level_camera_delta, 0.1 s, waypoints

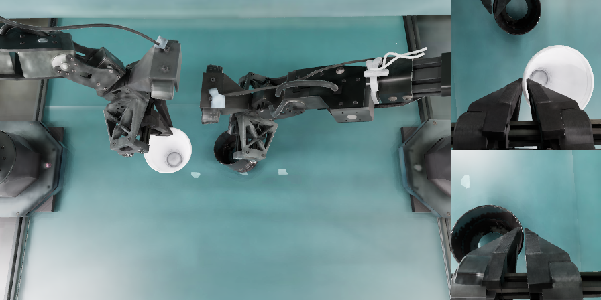R 5 610 208, -45 89 4, 8 -1 100, 2. L -103 530 180, 48 86 -18, -1 -20 -98, 2. Camera 690, -1 97 26, 100 1 0

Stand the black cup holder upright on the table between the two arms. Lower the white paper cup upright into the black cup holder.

R508516495499499495498 L500495502500499498499
